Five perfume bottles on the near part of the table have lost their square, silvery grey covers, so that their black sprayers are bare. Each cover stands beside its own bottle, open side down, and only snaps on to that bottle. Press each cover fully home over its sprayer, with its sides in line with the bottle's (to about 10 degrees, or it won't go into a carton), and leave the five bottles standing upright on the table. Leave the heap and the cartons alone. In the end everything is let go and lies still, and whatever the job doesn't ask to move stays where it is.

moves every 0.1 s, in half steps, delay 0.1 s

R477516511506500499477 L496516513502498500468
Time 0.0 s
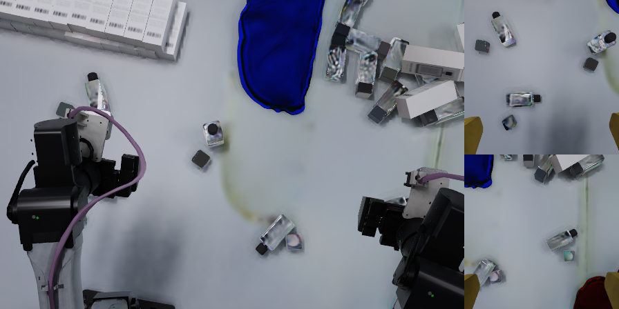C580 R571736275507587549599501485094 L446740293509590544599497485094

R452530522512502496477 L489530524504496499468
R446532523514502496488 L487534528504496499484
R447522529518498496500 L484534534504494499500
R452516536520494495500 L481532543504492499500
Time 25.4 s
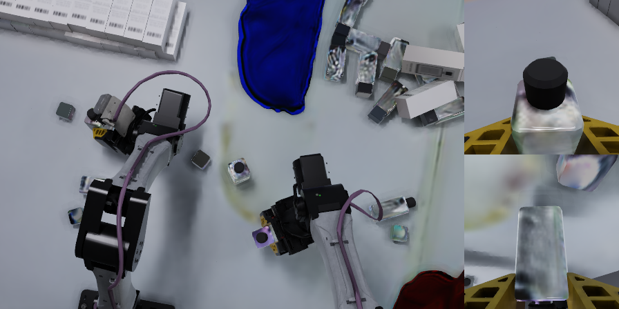C580 R520794264451585481536500407034 L429799324413538532538509592034

R466512498488504536490 L489504511525490521490
R470508500492504531490 L491504511520492518490
R474512499491504525490 L493510507514492514490
R477514497493502521490 L492512503512494513490
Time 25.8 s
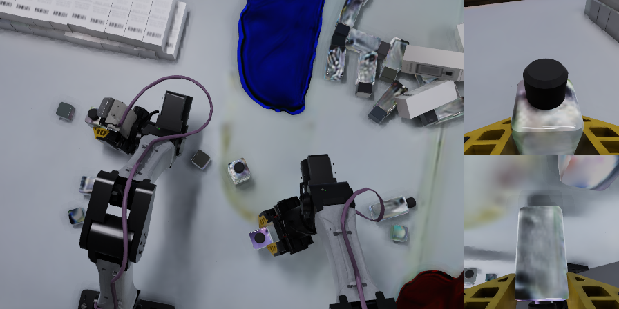C580 R519796264444580480535501406034 L428800325411532533536503593034

R477512497494502519490 L494512501507494511490
R479506497494502517490 L494506501507494511490
R481502496494502517490 L494504501505496511490
R481500496494502517490 L494504501505496511490
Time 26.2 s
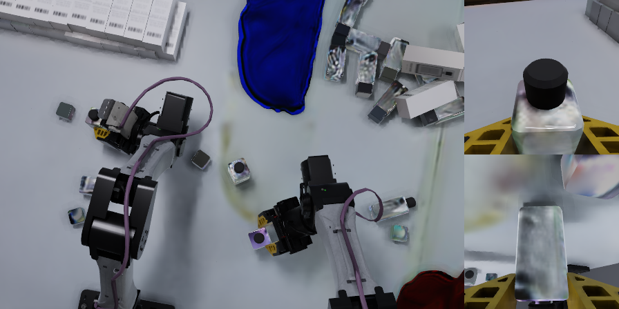C580 R518798264443579480535501406034 L428801325411531533535502594034

R481498496494502515490 L494504501504496512490
R481500494492502515490 L494504501502496512490
R483498494494502513490 L496504501501496510490
R487498496495502511490
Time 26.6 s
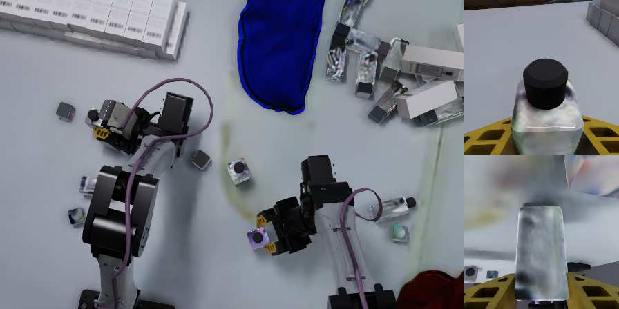C580 R517798264440577479534501406034 L427801325409527532534501594034

R492496497497500506490 L501502504
R494496501 L501502504
hold
hold
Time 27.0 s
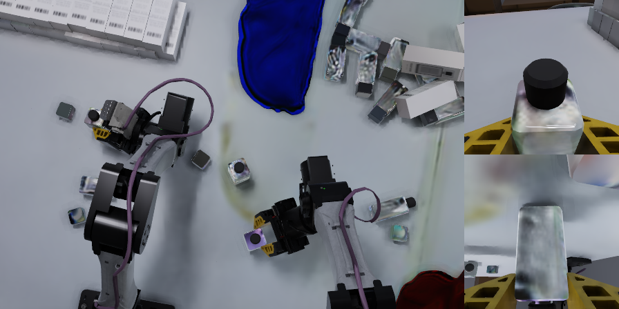C580 R516798264437574478534500406034 L427801325408524532533502594034

hold
hold
hold
hold
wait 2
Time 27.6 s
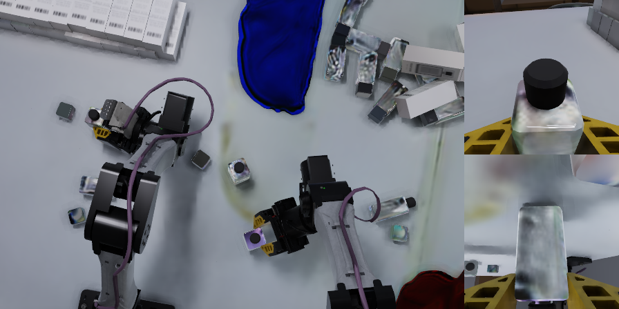C580 R516798264437574478534501406034 L427801326408524532533501594034

hold
hold
hold
hold
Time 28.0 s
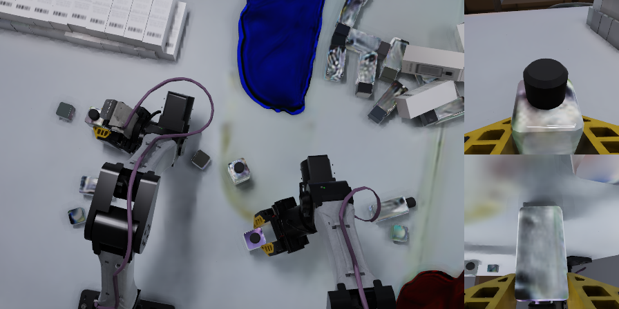C580 R516798264437574478534501406034 L427801326408525532533501594034

hold
R502502500502500500532 L500502498500500498532
R502502500502500500532 L500502498500500498532
R502502500500500500528 L500502498500500498528
hold
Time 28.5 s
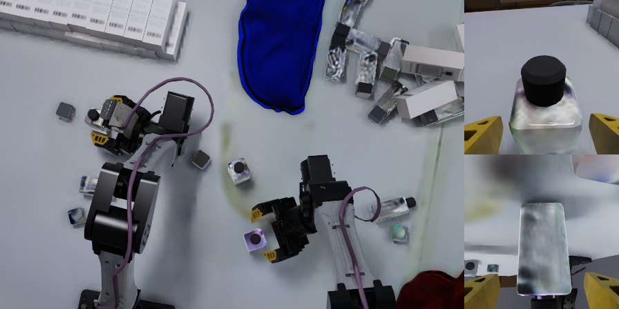C580 R516798264437574478534501406064 L428802326409526532533501594064

hold
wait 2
R512490502 L498470500498502498500
R525476507 L494444501495502493500
R533472508501500492500 L488430504490506481500
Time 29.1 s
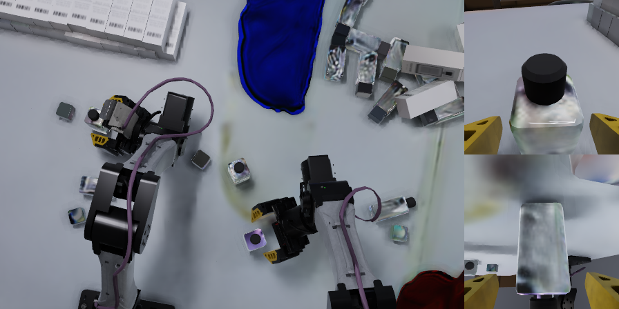C580 R516797264437574478534501406065 L428802326409527532534501594065

R535474506502500482500 L485426508484510470500
R531484494501498474500 L475440511481512462500
R533486492502500467500 L471460510476514457500
R533488494504502467500 L471482510474514453500
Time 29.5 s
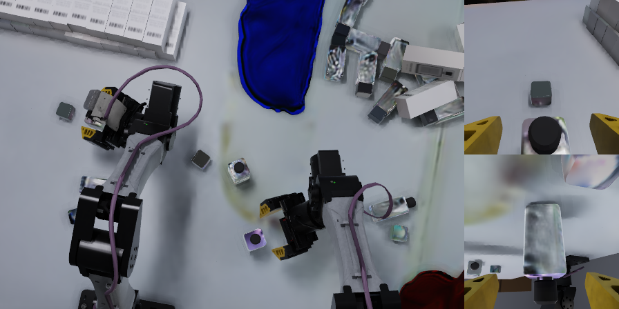C580 R521794265441578478534500406065 L425791327415541533536500593065

R532492496504504465500 L473490510472516451500
R530498494504508465500 L475498511474514451500
R528502494506510465500 L477502509474514451500
R528504494506512465500 L479506507476512451500
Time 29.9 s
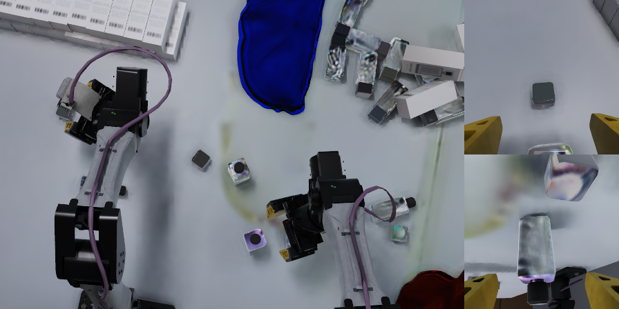C580 R525793265453586481531496405065 L418789329430565529539501592065

R527510492505514463500 L483512506474510451500
R527516492505514463500 L484522504474508451500
R528520494507514463500 L488536504469508449500
R528520498511516462500 L490546497469506448500
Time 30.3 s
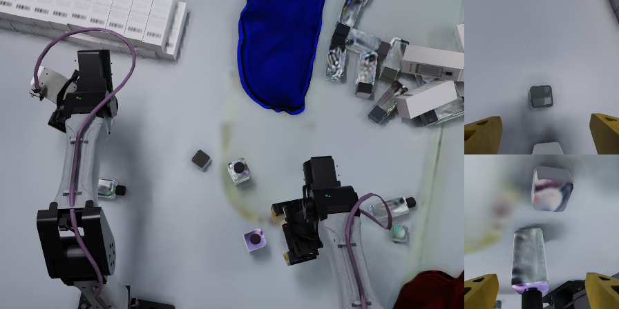C580 R527793263463591483527493404065 L413787331445580524539499592065

R528520500514516464500 L491544495469502448500
R529520502516516464500 L493542495473500447500
R529520504516518464500 L495542495475500447500
R527522507518516465500 L499544492477500448500
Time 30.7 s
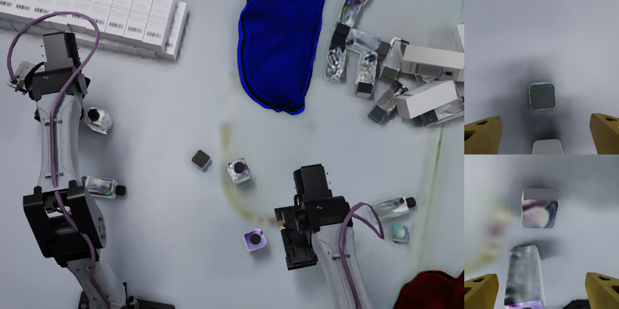C580 R529795261476596487521492402065 L409792333465593513536501593065

R527522507518516467500 L503542490480500452500
R525518509517514472500 L507538489485500460500
R524514511517512476500 L511532489488502467500
R522512513518512480500 L511528493490502471500
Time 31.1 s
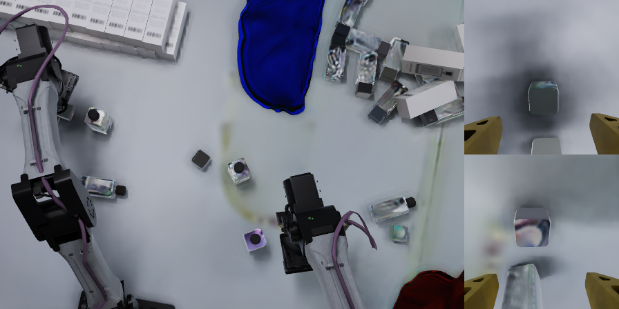C580 R532798260488599492515494401065 L407797333485599505533500594065

R522512511516510482500 L508526497493502475500
R519512510516508482500 L504528499495500476500
R519512510516508482500 L502530498493500477500
R515508510514506484500 L502524498496500482500
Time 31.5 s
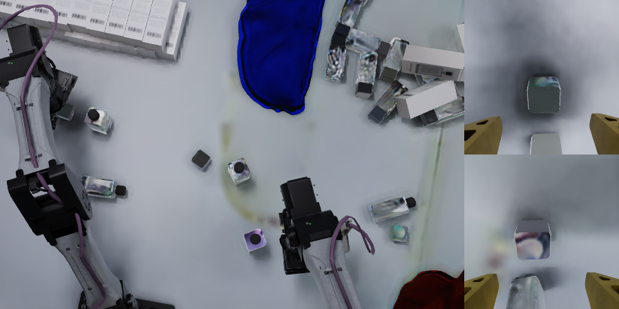C580 R533800260493600495512496401065 L407800333496600503532499595065

R514504512513506488500 L504518498496502488500
R512500513511504491500 L505512495497504492500
R509500511509504491500 L506510497497504494500
R509500509509504491500 L504510498497504494500
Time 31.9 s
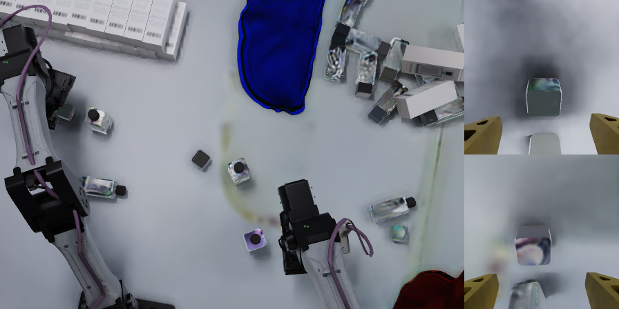C580 R534800260496600497510498401065 L407801333500600502531498595065

R509500509509502493500 L502510498497504494500
R507500507507502495500 L502510498
R507500505505502495500 L498508498
R502502504
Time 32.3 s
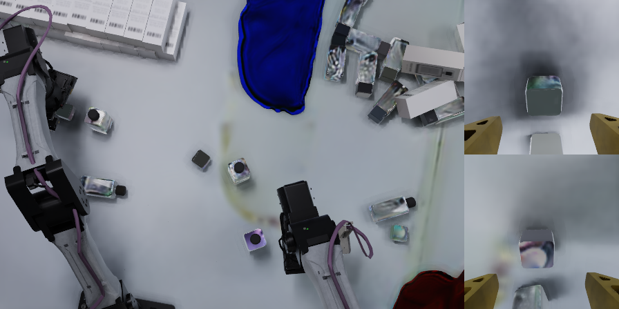C580 R535800261499600500509501400065 L408802332502600501532499595065

hold
hold
hold
hold
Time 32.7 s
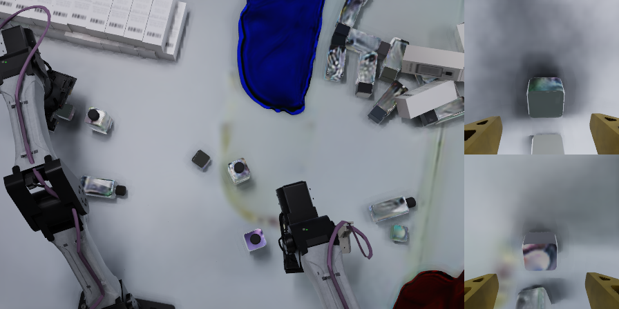C580 R535800261500600502509502400065 L408802332503600501532499595065

hold
R500514500 L502514500
R500526500 L504526499
R500534500 L504534499500502502500
R499534504 L506536499
R499530506 L504530503
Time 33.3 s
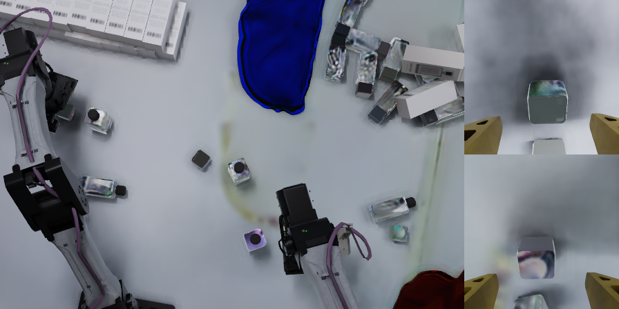C580 R535803261500600501509501400065 L408805332503600500532499595065

R497526506 L505524505
R499524506500498502500 L504524503502504502500
R499524504 L506526501
R499524504 L504526501
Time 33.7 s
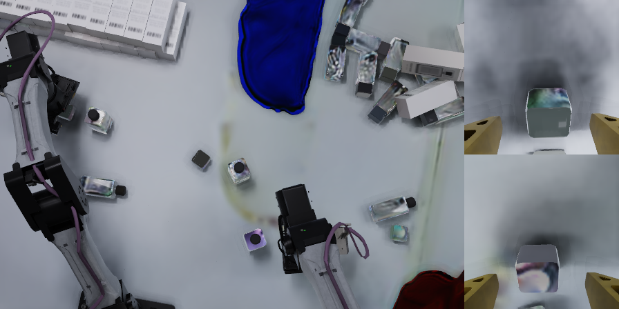C580 R535807261500600502509502400065 L408808332503600500533499594065

R499518504 L504520501
R499512504 L504516501
R500508502 L506512501
R500508500 L506512499
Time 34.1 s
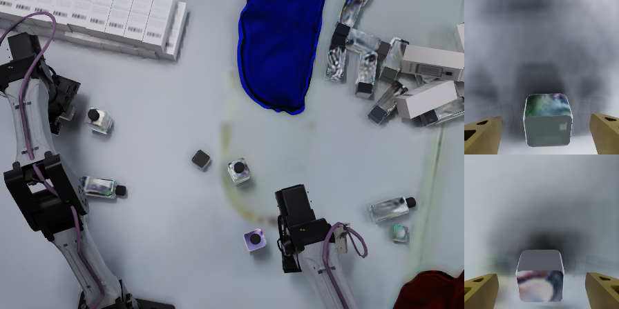C580 R535809262500600503509503400065 L408809332502600501533498594065

R500506498 L506512497
R500504498 L506512497
L504508498
L502504500
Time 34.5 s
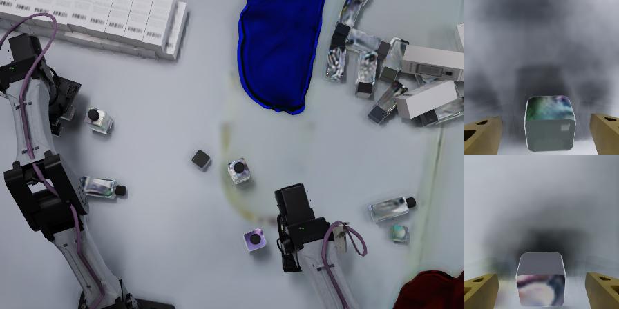C580 R535809262500600502510502400065 L408810332503600501533498594065

hold
hold
hold
hold
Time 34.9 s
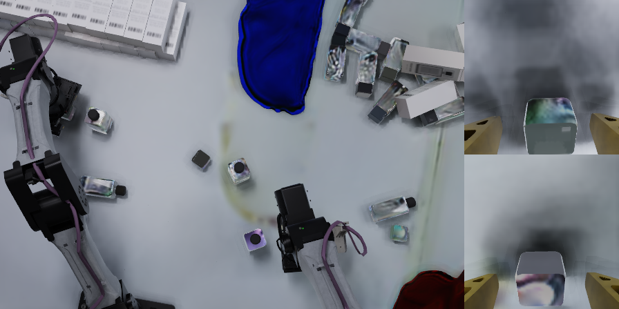C580 R535809262499600502510502401065 L408811332502600501533498594065

hold
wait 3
R500500500500500500460 L500498500500500500460
R500500500500500500460 L498498500500500500460
R500500500500500500460 L500498500500500500460
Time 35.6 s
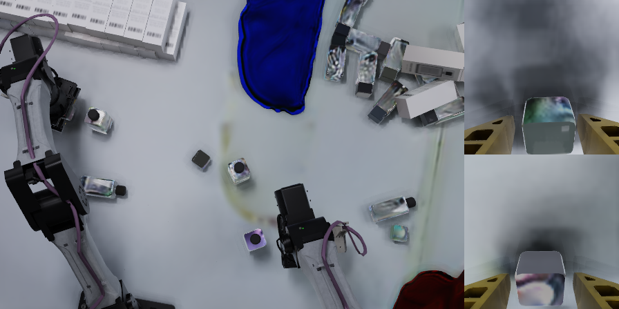C580 R535809261499600502510502401039 L408811332502600501534498594039

R500500500500500500469 L498498500500500500469
R500500500500500500469 L500498500500500500469
R500500500500500500469 L498498500500500500469
R498470498496500499490 L504470498
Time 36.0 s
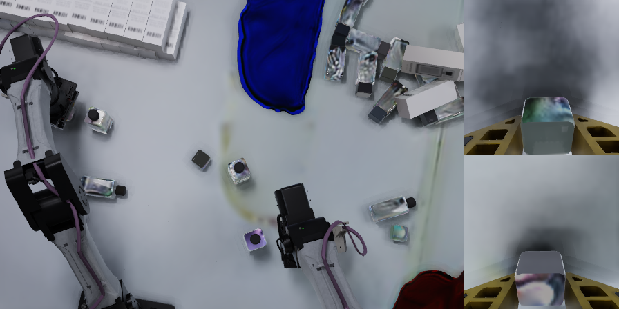C580 R535810261499600502510502401031 L408811332502600501534498594031

R494438499494498497490 L508442497498496500490
R482404500504492499490 L521404493502496502490
R474382501515488504490 L531376492508494503490
R459376491517476506490 L550366480508496503490
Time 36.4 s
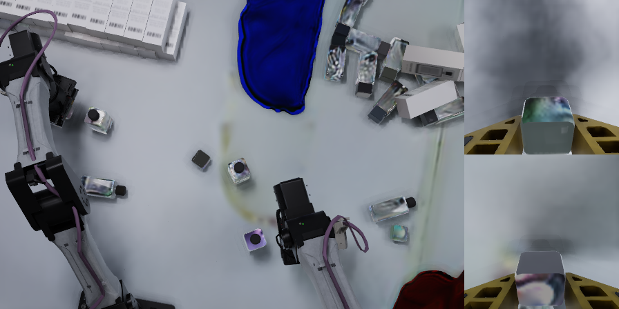C580 R533802263499600502512502401031 L410806331503600500534499594031

R448376488515468504490 L559356476508496503490
R442404487504466501490 L558380478506496501490
R450432486496472497490 L550412478502494500490
R468460484491482495490 L533448478500492500490
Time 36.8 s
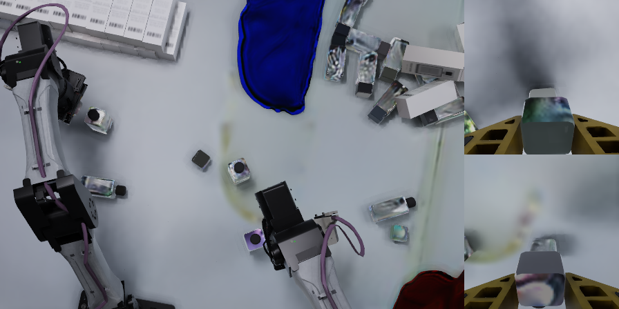C580 R524784264495599510526511404031 L419789329502600502536497593031

R472480485489488493490 L527466478498490498490
R472488487489492495490 L524468483502490500490
R473488493494496497490 L520470483502492500490
R475490497 L522472485504492499490
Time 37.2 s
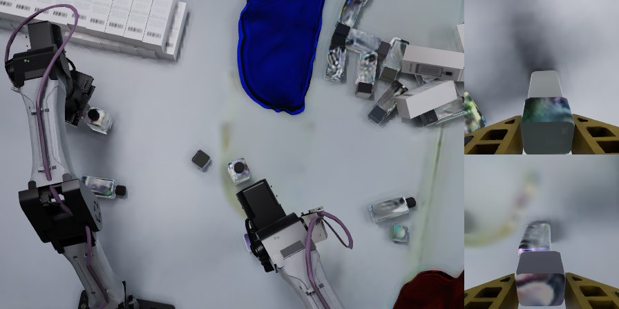C580 R520782262497600504534505406031 L423787327503600499535500594031

R478492499498500498490 L519476490504494501490
R478494499 L517480490504492501490
R476496501 L515482494506494501490
R478496501500502498490 L513482494506494501490
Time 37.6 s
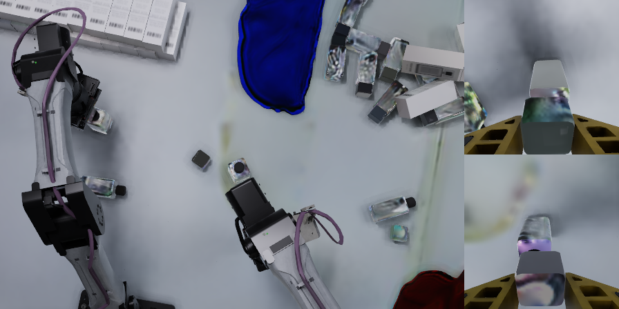C580 R517783262499600501535502406031 L426788325503600497534502594031

R476496503 L512480496508494501490
R480494505 L508478501508494501490
R487490506 L504476501510494501490
R491488507 L502474504510494501490
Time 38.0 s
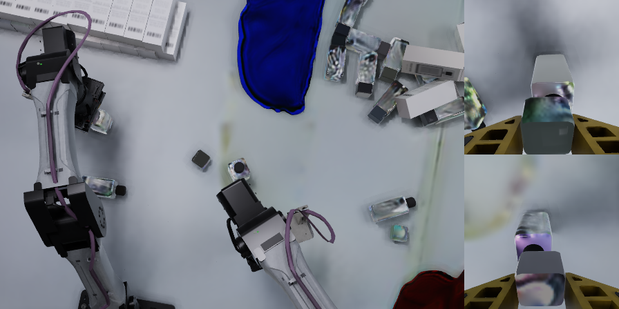C580 R515784261500600500535500406031 L428789324503600496534502594031

R491488507 L502474502508494501490
R493488505 L502474504508494501490
R493488505 L502474504508494501490
R495490505 L502476502508496501490
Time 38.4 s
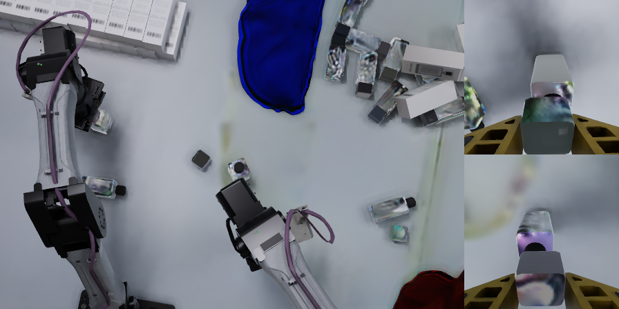C580 R514784261499600500535501406031 L428788324503600497533502595031

R498494502 L500482502506498501490
L500492502
hold
L500508500
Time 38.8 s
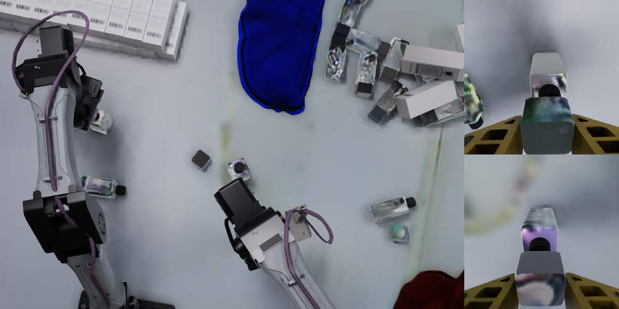C580 R513783262499600501534502406031 L428784325502600501531498595031

L500508502
L500508500
L500508500
L500506500
L500506500
L500506500
L500506500
L500506500
L500506500
L500506500
L500506498
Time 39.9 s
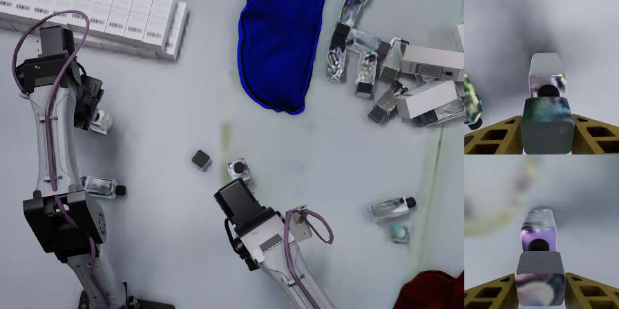C580 R514783262499600501534502406031 L428785325502600501531498595031

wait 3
R500502500 L502502502
R500504502 L504504503
R498506502 L502510504
R499510504 L502514504
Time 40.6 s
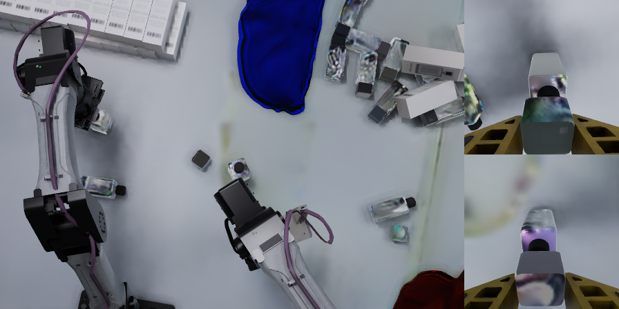C580 R514783262499600501534502406031 L428785325502600500532499595031

R501514504 L501516504
R501520504 L500520502
R500524502 L500520502
R502528500 L500522502
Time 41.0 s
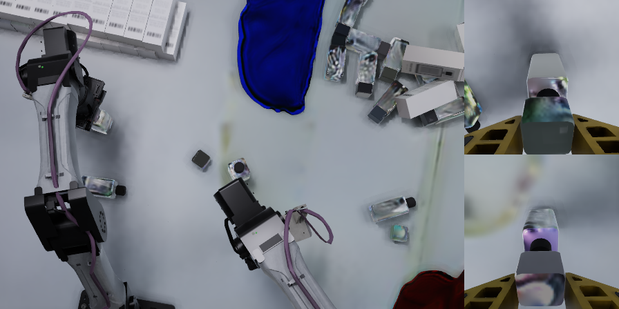C580 R513783262499600502534502406031 L428788325502600500532499595031

R502532500 L499520504
R502532502 L499518506
R500534502 L500532500498498500490
R500534502 L501548492490498499490
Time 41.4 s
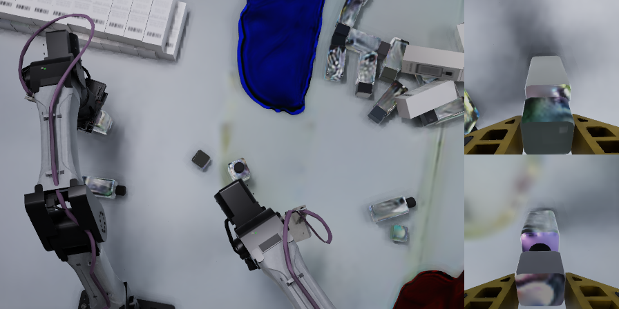C580 R513786262499600502534502406031 L428791325502600500532500595031

R505542495494500497490 L502550488488498498490
R509548489489500493490 L502552484486498498490
R510546487489502493490 L504560481484498498490
R511540489489502493490 L503566479479498497490
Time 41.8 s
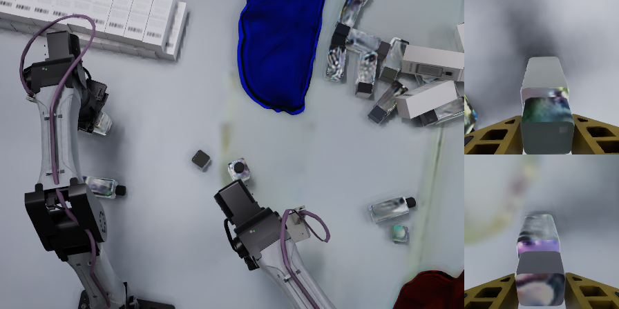C580 R514789262500600500534500406031 L428792325502600500532500595031

R512536484489500493490 L505570475477498497490
R515538478485500492490 L505576473475498495490
R517542476485500492490 L506578469475498495490
R519544473483502490490 L506580467473498495490
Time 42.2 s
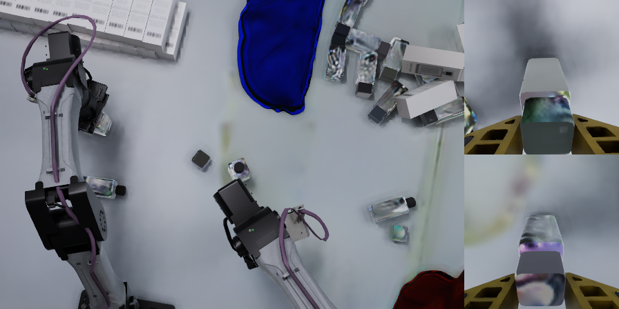C580 R513790262500600501534501406031 L428793325502600499532500595031

R521548471483502490490 L507586463471498496490
R522552469480500488490 L507592461469498494490
R522554467478500487490 L507596459467498494490
R524556465478502487490 L507598459467498494490
R525558462476502487490 L507600459467498494490
R527560460476502485490 L507598459467498494490
R525552462476500487490 L506574469475498495490
R525552462476500487490 L503554479484498498490
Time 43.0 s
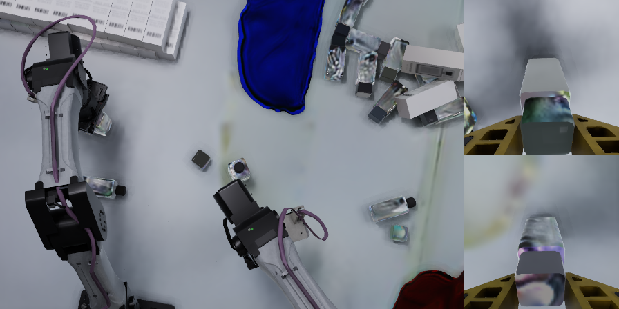C580 R514791262501600500534500406031 L428793325502600499532500595031

R525552462476500487490 L504544483486498498490
R512522482489500495490 L501520492496498499490
R498494502502500504490 L499494504504498501490
R498494502 L499494504
R498496502 L499496504
R500496502 L499496504
R500496502 L499496504
R500496502 L499496504
R500496502 L499496504
R498496500 L499496504
R498496500 L499496504
R498496500 L499496504
L499496504
L499496504
L499496504
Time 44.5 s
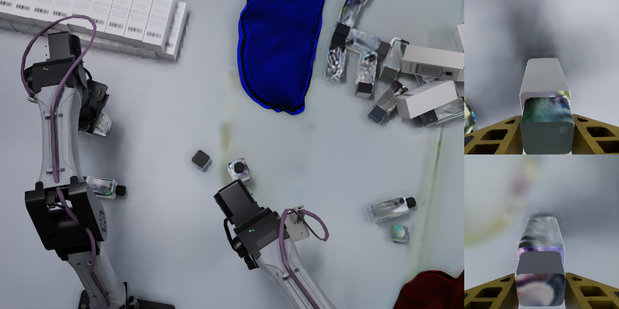C580 R513791262500600501535501406031 L428793325502600499532500595031

L501496504
L499496504
L499496504
R498500500500500500532 L499496504504498501540
R500502500500502500532 L499496504504498501540
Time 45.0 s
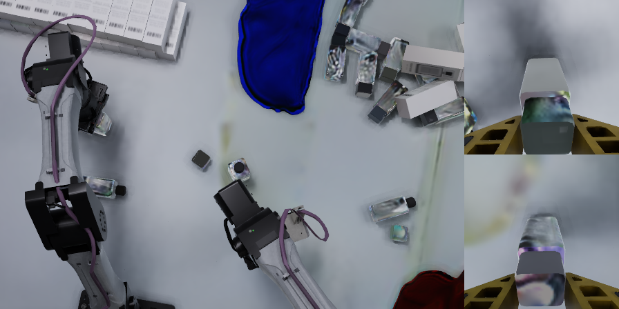C580 R513791262499600501535501406033 L428793325502600499532500595034

R500502500500502500528 L498496502504498501534
L500494500
L500492500
L500490500
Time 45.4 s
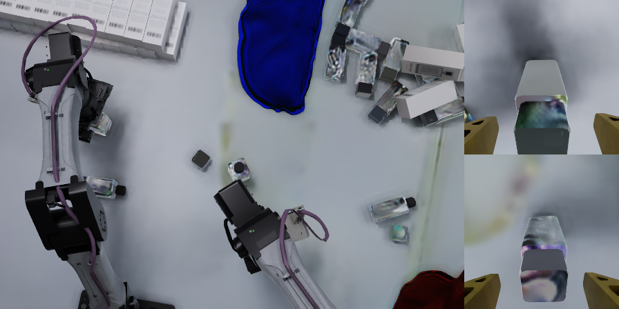C580 R513791262499600501535501406062 L428794325502600500531500595071

L498488500
L498488500
R506482501 L501464494
R512460502 L503440490501498504500
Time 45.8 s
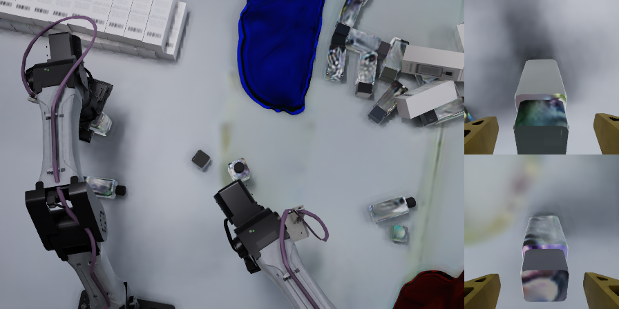C580 R513791262499600501535501406062 L428793325502600500531499595071

R527448505498494500500 L507432479502494512500
R541444507496490501500 L513434472502492518500
R565458504498492502500 L516456456503490522500
R581468504503494506500 L515478446501488524500
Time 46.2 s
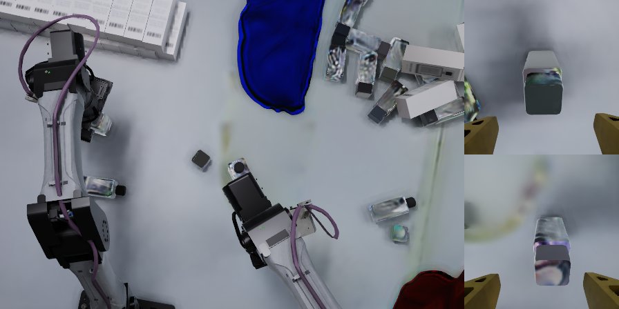C580 R516784265497600503534504406062 L430784323497600504530497596071

R581476504505496507500 L510494448501488524500
R583490503501496506500 L507502459506486528500
R581504504495496505500 L505508463508486531500
R584514507490498503500 L509510461508484533500
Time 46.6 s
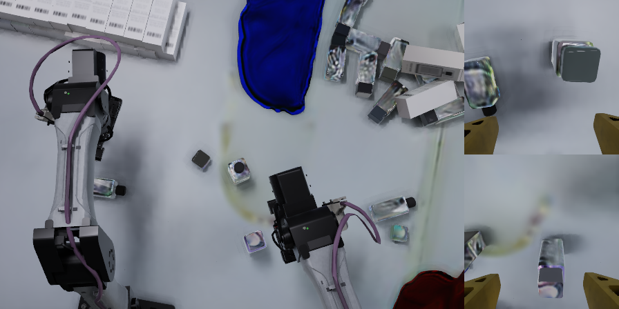C580 R530779268493599509530510405062 L434782314485599504526500597071

R559514501490494503500 L501506476508486527500
R557518501487494506500 L497510478508486529500
R561522504483494508500 L497514474508488531500
R576526510481498508500 L501522462505488536500
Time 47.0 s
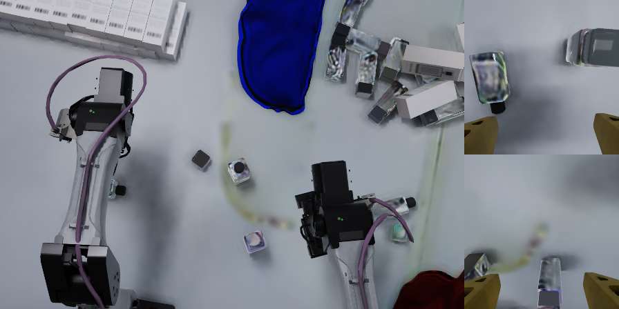C580 R542780270491599507526509404062 L437783308472596506522501598071

R558516511487496508500 L501512474506490528500
R552514512489492509500 L499512476506490530500
R558514513488492514500 L494516472504490532500
R570522515484494516500 L497524460503492538500
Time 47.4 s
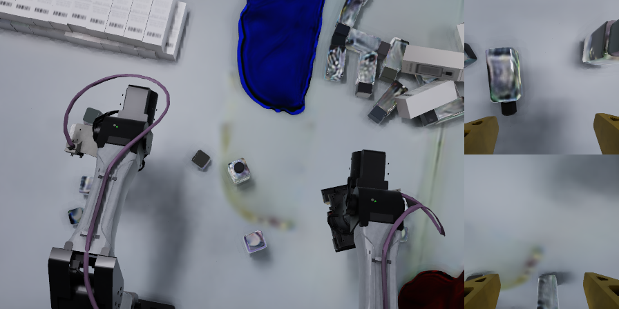C580 R553783273487599501523504403062 L439786302459591506519502598071

R556520509486494514500 L498516472502494530500
R551520508488490516500 L495516474504494530500
R555520507490490517500 L492518473506494533500
R568524513489492522500 L493528461503494538500
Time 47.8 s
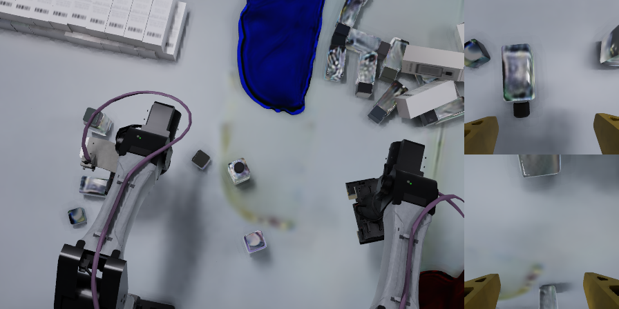C580 R565786276482598496521500402062 L441790296447584506517504599071

R553524507490494517500 L494520470502496530500
R549526506490492519500 L489520479507496525500
R549526506493490521500 L485526480507496525500
R556528511493492523500 L483532476507496525500
